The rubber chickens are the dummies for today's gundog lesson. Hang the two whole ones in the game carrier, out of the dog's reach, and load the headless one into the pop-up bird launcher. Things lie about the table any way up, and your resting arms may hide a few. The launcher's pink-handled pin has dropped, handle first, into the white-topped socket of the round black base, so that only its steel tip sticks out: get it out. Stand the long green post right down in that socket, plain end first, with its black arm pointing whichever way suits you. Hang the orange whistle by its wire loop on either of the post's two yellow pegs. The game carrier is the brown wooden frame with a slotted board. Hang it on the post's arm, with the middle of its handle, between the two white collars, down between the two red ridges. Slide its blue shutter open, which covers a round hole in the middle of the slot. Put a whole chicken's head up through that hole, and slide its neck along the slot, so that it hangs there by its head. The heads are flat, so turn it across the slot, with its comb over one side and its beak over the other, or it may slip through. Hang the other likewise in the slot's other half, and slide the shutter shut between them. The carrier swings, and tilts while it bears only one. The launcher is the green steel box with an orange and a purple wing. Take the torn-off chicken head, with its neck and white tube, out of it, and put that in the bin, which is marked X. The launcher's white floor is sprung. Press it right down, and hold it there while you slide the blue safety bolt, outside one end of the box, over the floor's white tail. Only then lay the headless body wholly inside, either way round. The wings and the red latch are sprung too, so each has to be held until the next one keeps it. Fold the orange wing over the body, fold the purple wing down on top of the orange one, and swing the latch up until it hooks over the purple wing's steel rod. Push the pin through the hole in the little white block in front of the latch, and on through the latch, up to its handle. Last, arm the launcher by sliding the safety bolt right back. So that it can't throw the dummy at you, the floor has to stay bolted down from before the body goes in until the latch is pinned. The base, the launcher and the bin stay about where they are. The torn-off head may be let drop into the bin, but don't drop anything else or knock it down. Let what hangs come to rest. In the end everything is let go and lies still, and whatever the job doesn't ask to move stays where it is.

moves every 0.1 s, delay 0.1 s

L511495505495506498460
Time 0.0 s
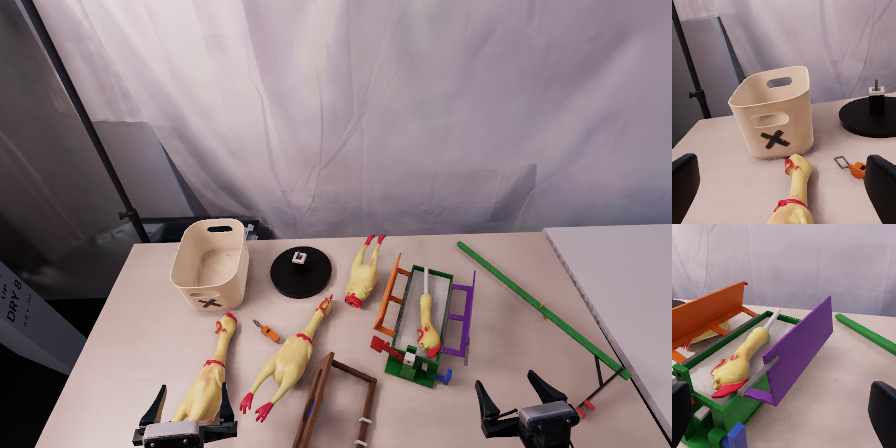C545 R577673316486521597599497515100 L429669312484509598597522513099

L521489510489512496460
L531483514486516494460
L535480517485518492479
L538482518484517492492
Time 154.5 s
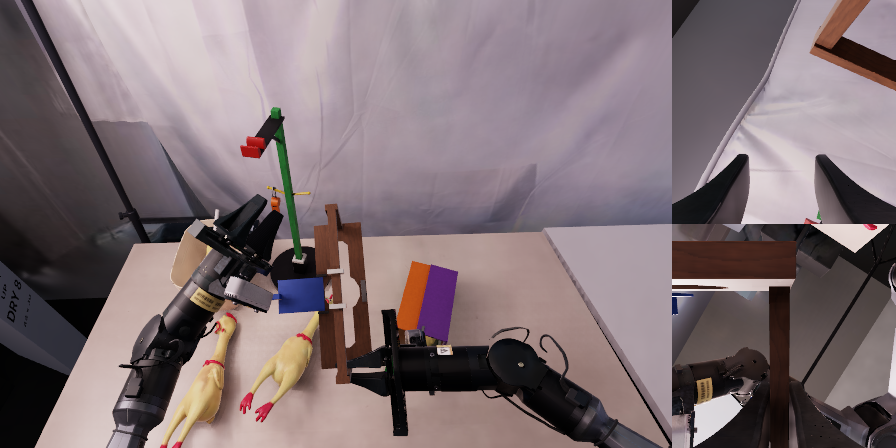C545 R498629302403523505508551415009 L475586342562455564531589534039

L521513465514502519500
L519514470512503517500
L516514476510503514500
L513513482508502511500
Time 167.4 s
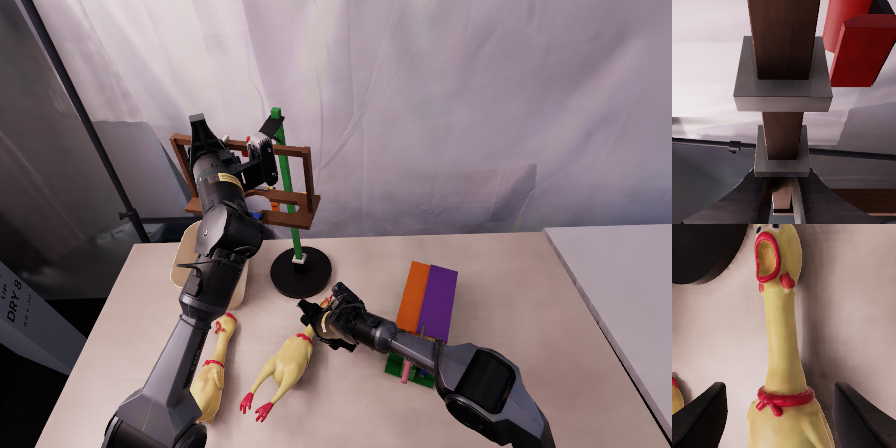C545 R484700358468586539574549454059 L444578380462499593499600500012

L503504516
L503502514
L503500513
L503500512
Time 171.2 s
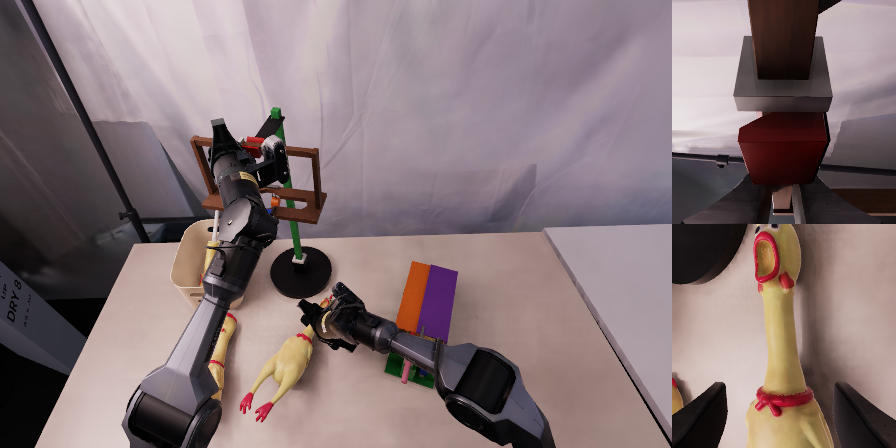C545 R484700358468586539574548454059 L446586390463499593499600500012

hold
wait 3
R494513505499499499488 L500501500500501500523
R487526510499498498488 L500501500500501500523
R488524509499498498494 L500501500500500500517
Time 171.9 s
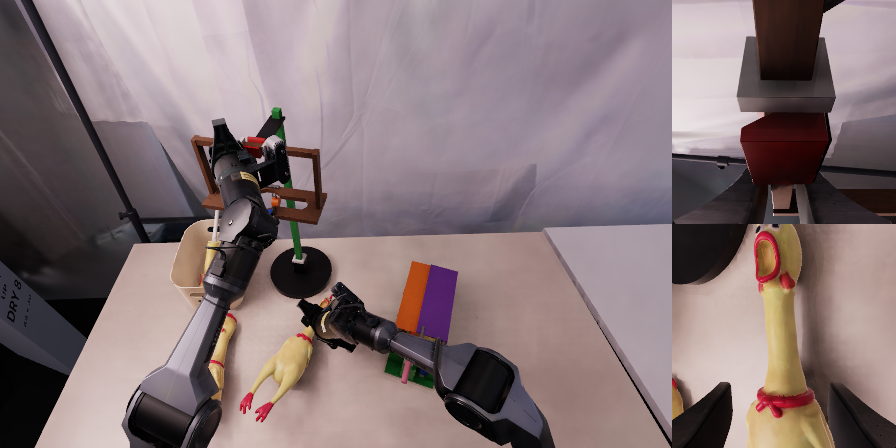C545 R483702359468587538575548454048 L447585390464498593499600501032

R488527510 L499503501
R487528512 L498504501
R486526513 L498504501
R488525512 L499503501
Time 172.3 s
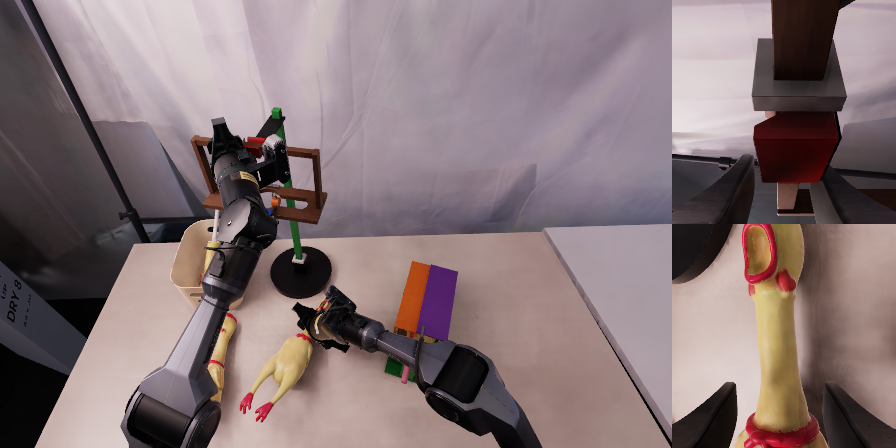C545 R480711362469588537576546454048 L447586390464499593499600501033

R491519509 L502502490
R493514508 L506502478
R495508506 L505500468499499498500
R497504504 L500496463500499496500
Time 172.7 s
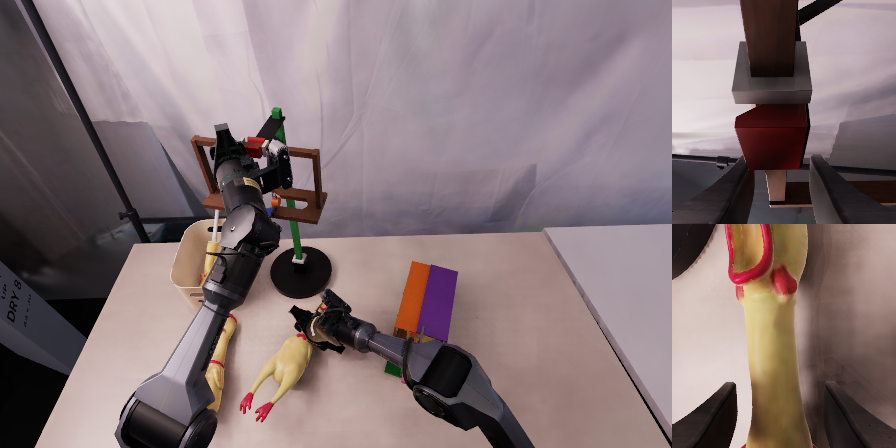C545 R478717363469588537576546454048 L449587385464500593499600500033

R498502503 L484496465499497492540
R498502503 L472498469498496489540
R499502503 L465500472497496487540
R499502503 L473503482497497490531
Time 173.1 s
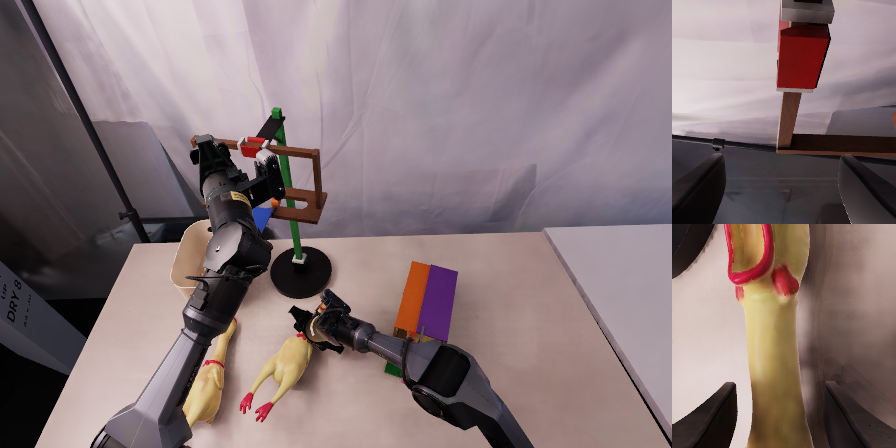C545 R477717364469588537576546454048 L443585374461503592509600500081

R499502502 L475511483495497489518
R500501502 L474520483493496487506
L474523482492496487500
R500500500499500500460 L474528481491496486500
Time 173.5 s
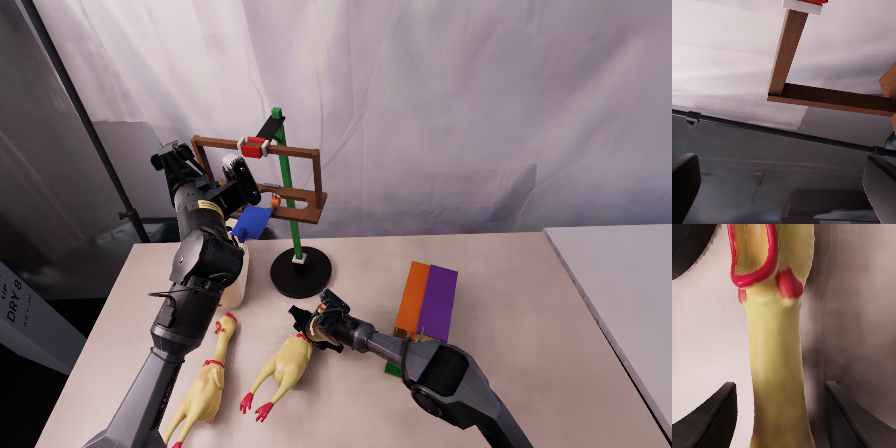C545 R477717364469587537576546455048 L434589368458513590522597496099

R500500500499500500460 L476532482490496485500
R500501499500500500468 L480532484490496486500
R501501499500500499480 L483535486490496487500
R501501499500500499480 L485538486489496487500
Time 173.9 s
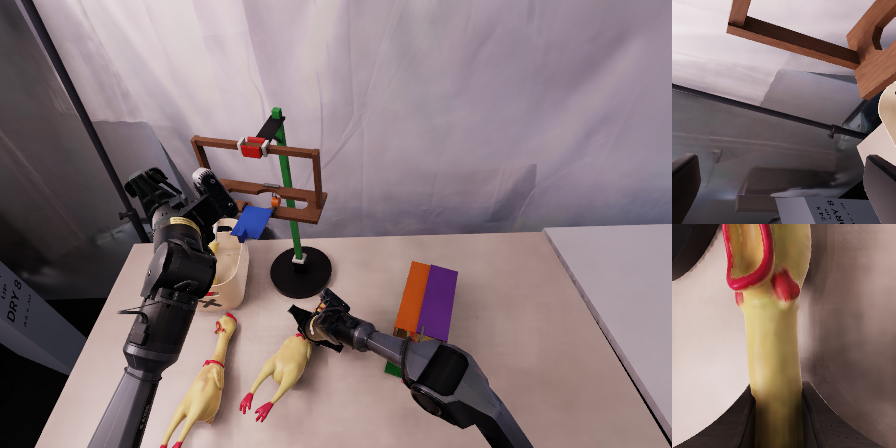C545 R477717364469587537576547455020 L426598362457528586538592489099

R501501499500500500480 L486538487489496487500
L487539487489496487500
L488541487489495487500
L490539488490495488500
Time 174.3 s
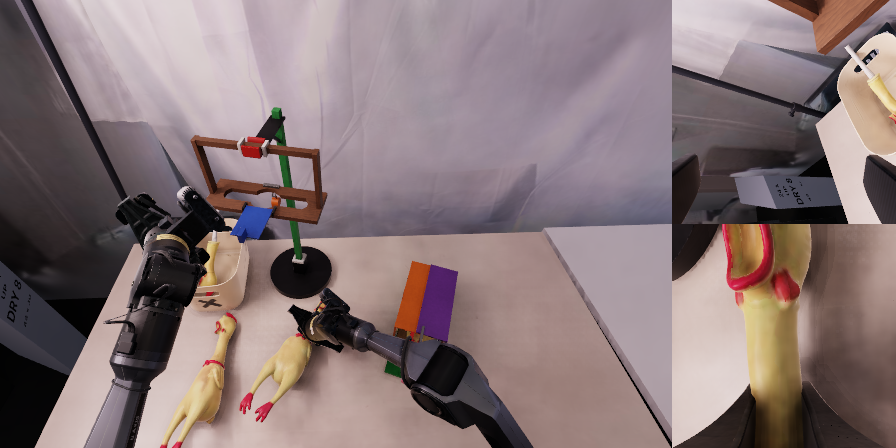C545 R477717364469587537576546455020 L421611357457544579551584481099

L490540488489495488500
L491542488489494487500
L492540489490494487500
L492542489489494487500
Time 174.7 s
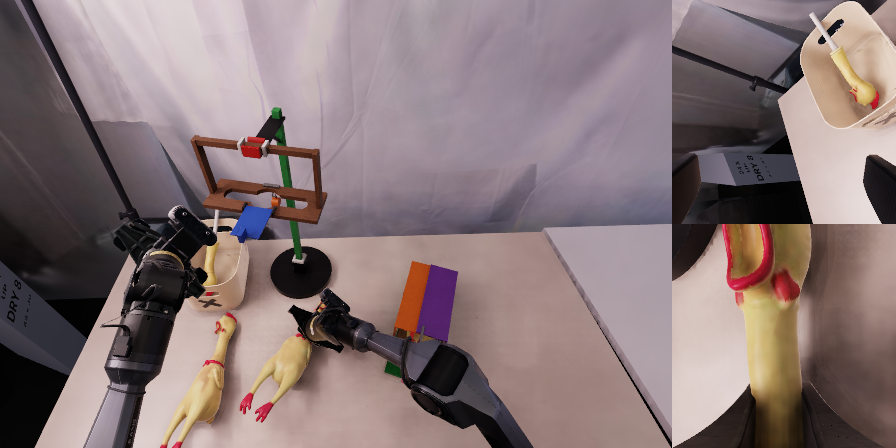C545 R477717364468587537576547455020 L418624354459558570563574476099

L492542489489494487500
L493540490490494488500
L494541490489493489500
L494543490489493488500
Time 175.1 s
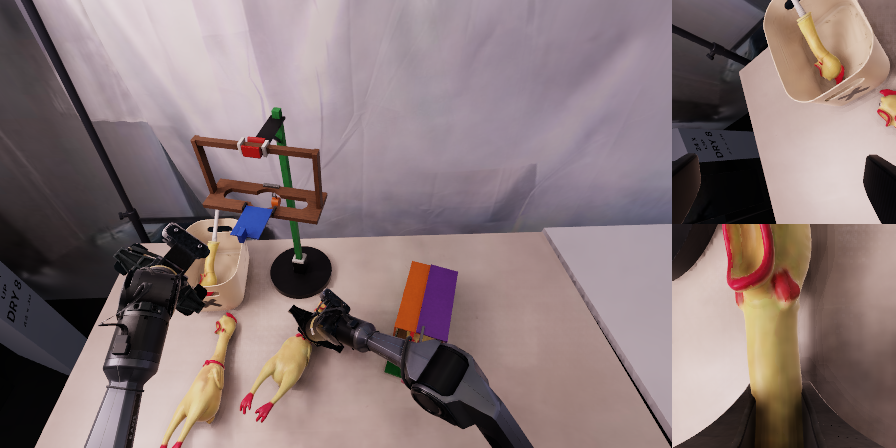C545 R477717364468587537576547455020 L414637350462570560573563474099

L495542491489493489500
L496544492488493488500
L496546492487493488500
L497543492488493488500
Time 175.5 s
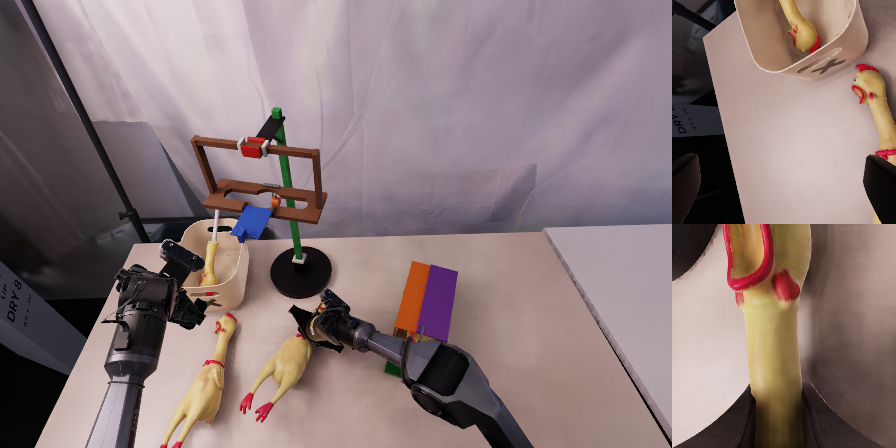C545 R477717364468587537576547455020 L412650346466580549582551474099

L498544490487493488500
L499544489487492488500
L499541489488493489500
L500542488487492488500
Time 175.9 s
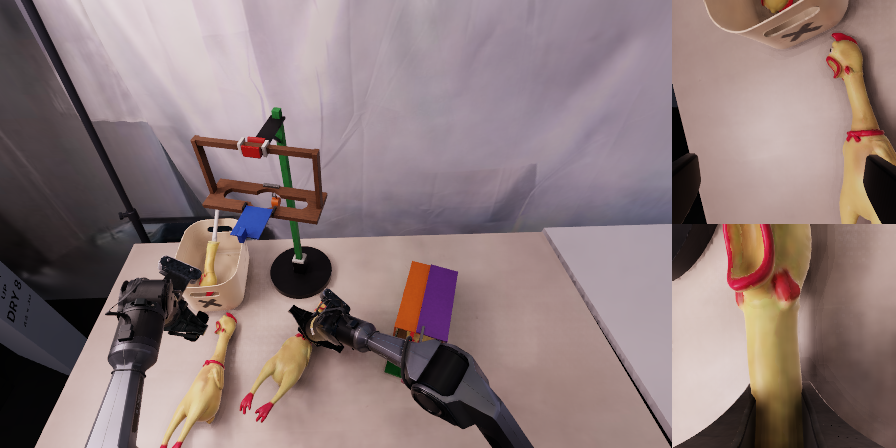C545 R477717364468587537576547455020 L410663343472590535589537475099

L501543487487492488500
L502538488488493489500
L504539485487492488500
L505540483486492487500
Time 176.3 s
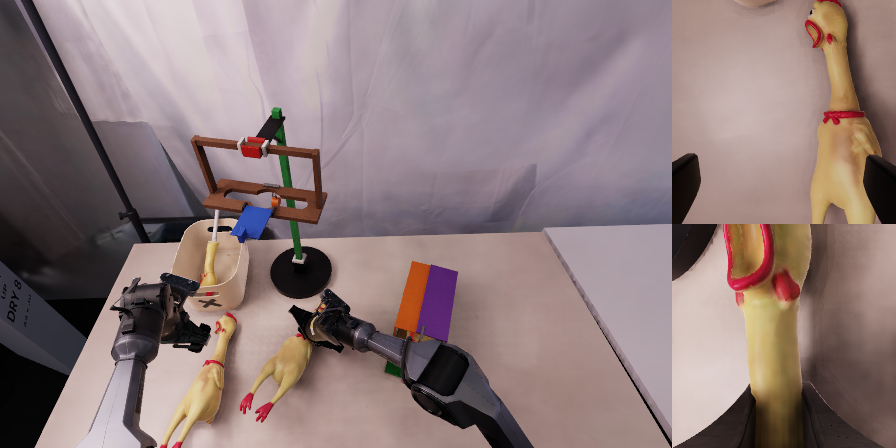C545 R477717364468587537576547455020 L410675339480596521595524479099

L505535485488493489500
L507534484488493489500
L508532484488493489500
L509530484488493489500
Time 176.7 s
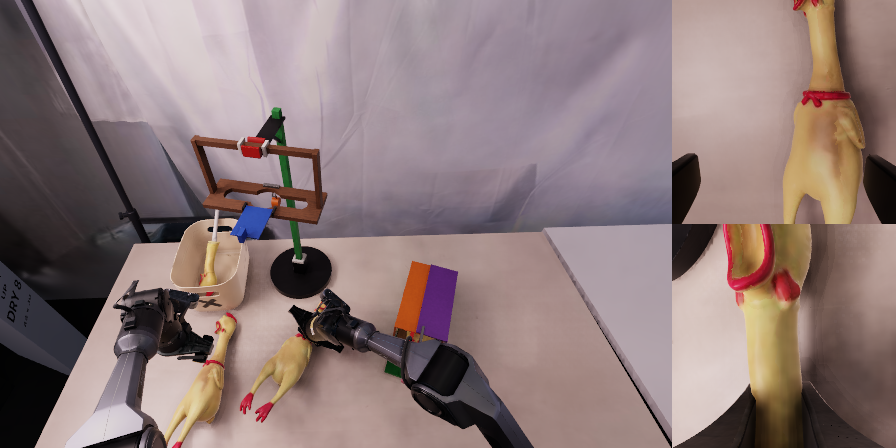C545 R477717364468587537576547455020 L411686334490599508598511485099

L507521488491495492500
L507518489493495493500
L507516489493495493500
L507516490493496493500
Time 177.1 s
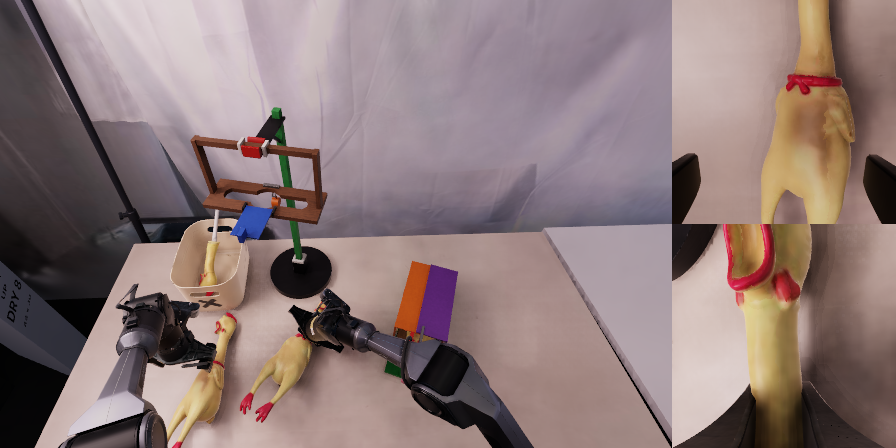C545 R477717364468587537576547455020 L413692331496600500599504490099

L507514491494496493500
L506512492495497494500
L506511492495497495500
L506510492495498495500
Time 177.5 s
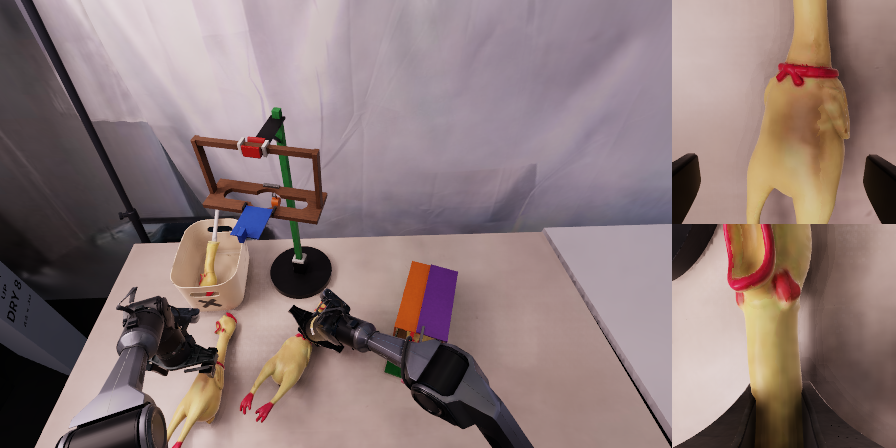C545 R477717364468587537576547455020 L414696329500600496600499493099

L506511492495497495500
L506509493495498495500
L505507495496498496500
L504505496497499496500
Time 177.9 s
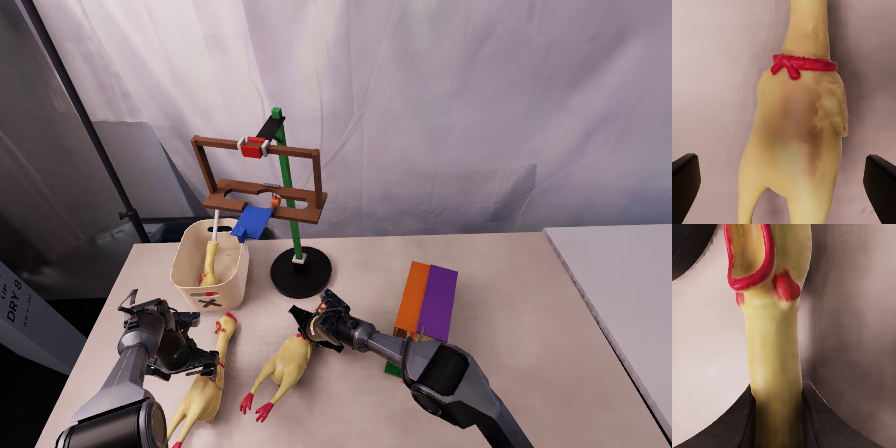C545 R477717364468587537576547455020 L414698327503600493600497495099

L504504497498499497500
L504503497498499497500
L504503497498500497500
L503502497
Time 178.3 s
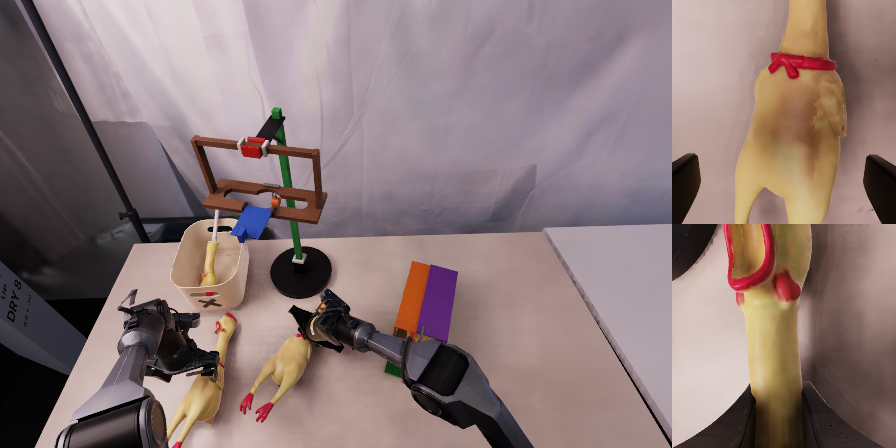C545 R477717364468587537576547455020 L415698327505600492600495496099

L502501498
hold
hold
hold
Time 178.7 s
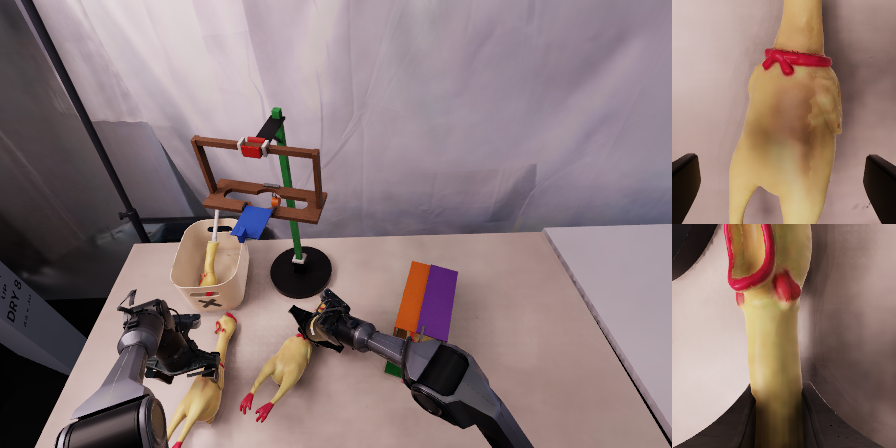C545 R477717364468587537576547455020 L415698326506599491600494496099

hold
R500487500 L502515497499499503500
R500477500 L504527493497499506500
R499477500 L503526495498499506500
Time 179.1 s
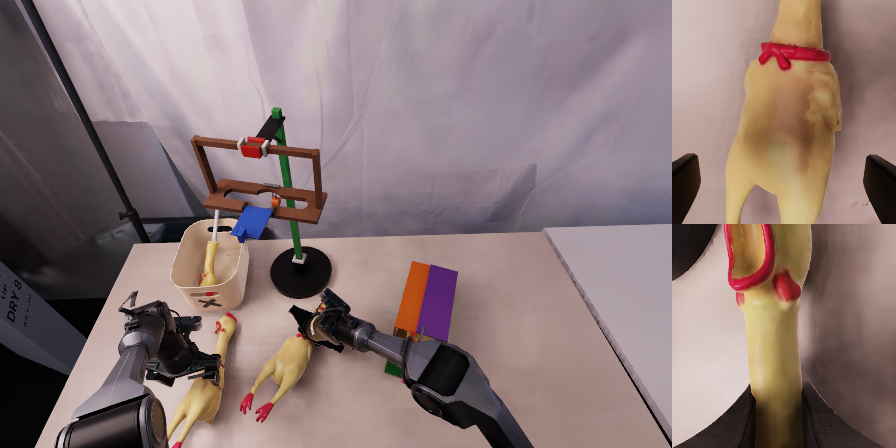C545 R478717364469588537577546455020 L416701325506599489600493496099

R497471502 L500524499500499506500
R494467504501501503490 L498521501501500505500
R494465504501501504490 L498521501501500504500
R494470504502501504490 L498515502502500503500
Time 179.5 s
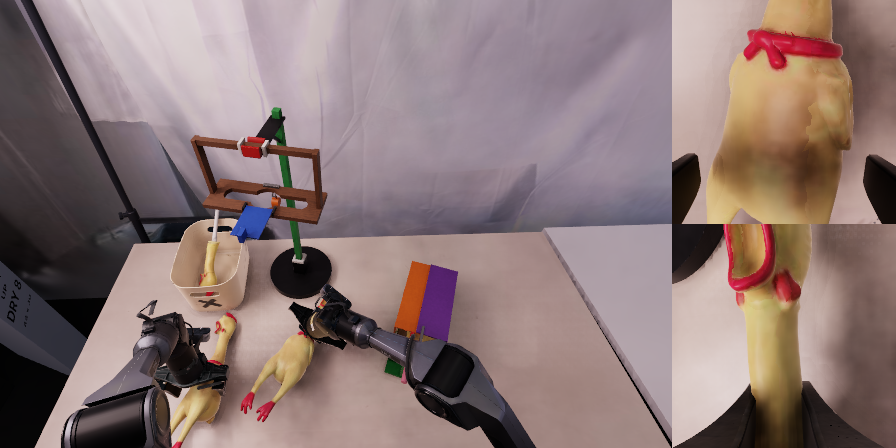C545 R479710363472589535578542454020 L418710322502599486600497498099

R494479504502501504490 L498512503502500502500
R494485504502501504490 L498511503502501502500
R495488504502501504490 L498511503
R494488504502501504490 L498510503
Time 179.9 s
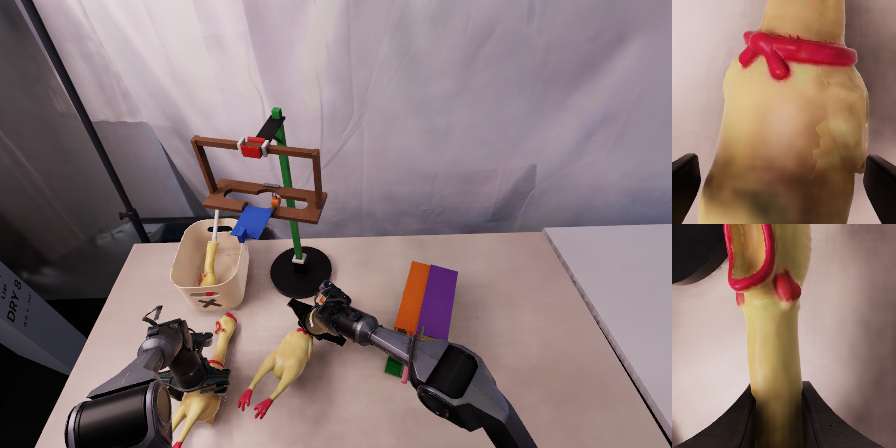C545 R479708363472589535578542454020 L418714322502599486600498498099

R494488504502501504490 L498507503
R494488504502501504490 L498507503
R495489504502501504490 L498508503
R496491503501500503490 L498507503
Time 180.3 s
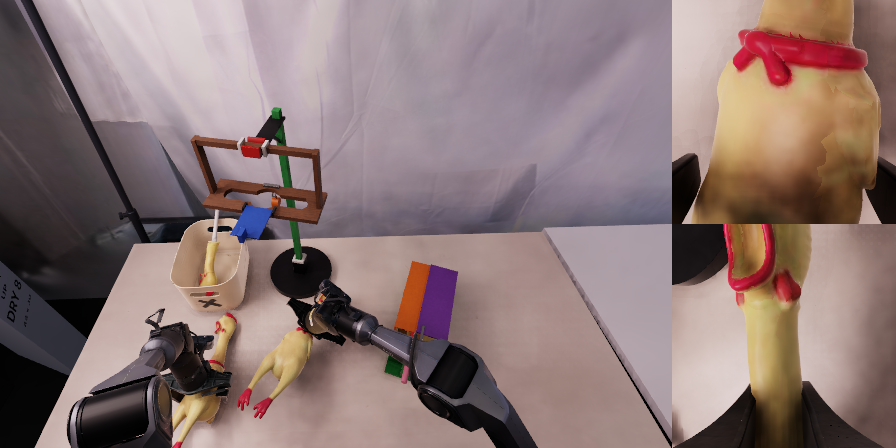C545 R478706364471589536578543455020 L418716322502599486600498498099

R497495503 L498505503
R497498502 L498502503
L498501503
L498500503
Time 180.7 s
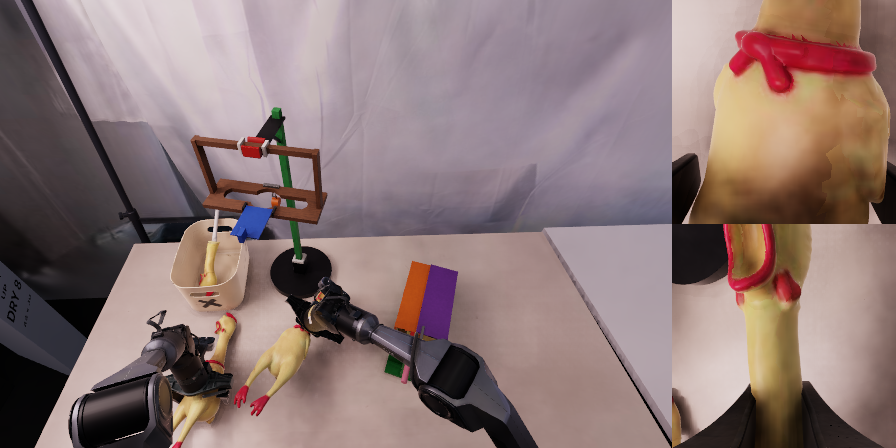C545 R477705364470588536577545455020 L418718322502599486600498498099

L498500503
L499500502
L499500502501500501460
L500500501500500501460
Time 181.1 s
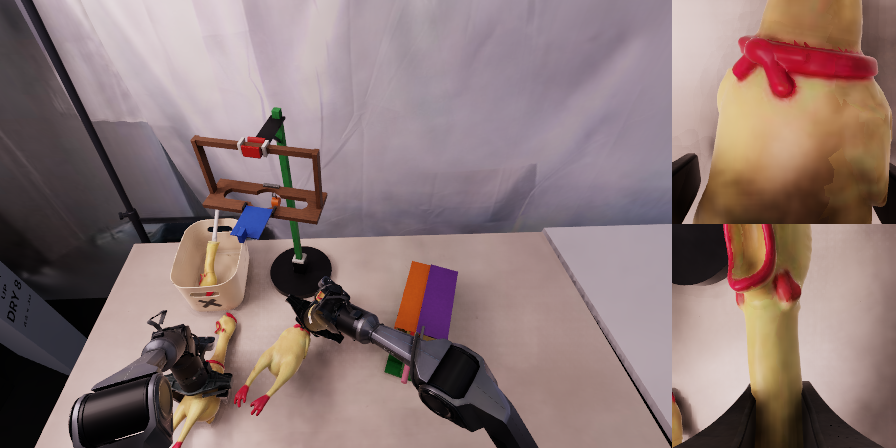C545 R477705364469588536577545455020 L417718322500599487600499497084

L500500500500500500460
L500500501500500500460
L500500500500499500460
L500500500500499500460
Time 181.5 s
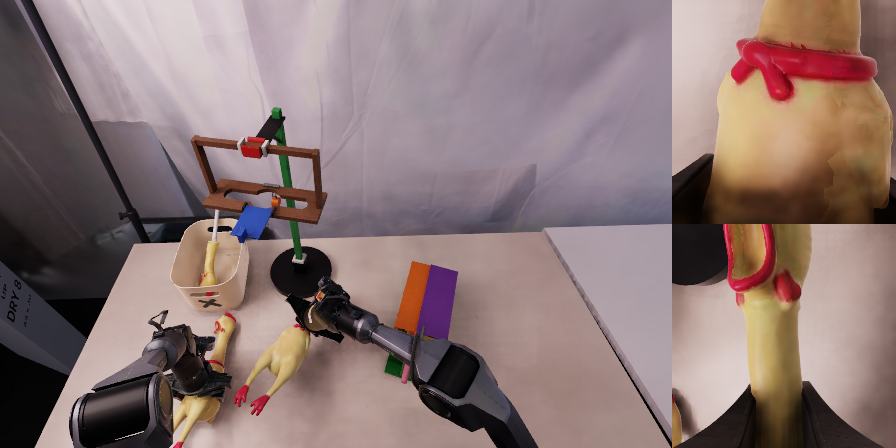C545 R477705364469588537577546455020 L417718322500599487600500497077

hold
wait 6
R515499499501495494490 L500486495
R529498499503490489490 L500473489
R541493500505487485490 L497463484501500501490
